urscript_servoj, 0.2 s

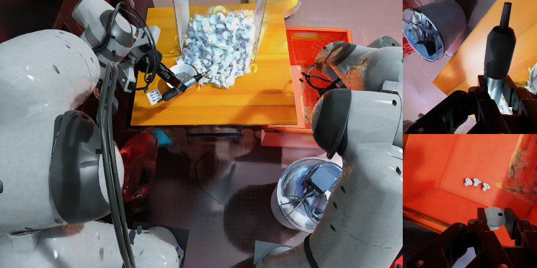R joints -2 41 -13 -102 31 141 119, 645 -342 399, 8 17 -98, 40 -91 -12, 29. L joints -5 2 18 -125 -37 109 74, 495 182 630, -7 -59 -81, 68 56 -47, 26. Camera 65 1 1310, 37 12 -92, 15 -99 -7
servoj([-0.0388, 0.7168, -0.2190, -1.7857, 0.5363, 2.4670, 2.0831]) # right
rq_move(170) # right
servoj([-0.0955, 0.0407, 0.3149, -2.1874, -0.6477, 1.9099, 1.2898]) # left
rq_move(180) # left

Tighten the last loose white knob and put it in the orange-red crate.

servoj([-0.1233, 1.0550, -0.1518, -1.4764, 0.6764, 2.4994, 2.2023]) # right
rq_move(255) # right
servoj([-0.0819, -0.0139, 0.3258, -2.2374, -0.5505, 1.9624, 1.5911]) # left
rq_move(255) # left
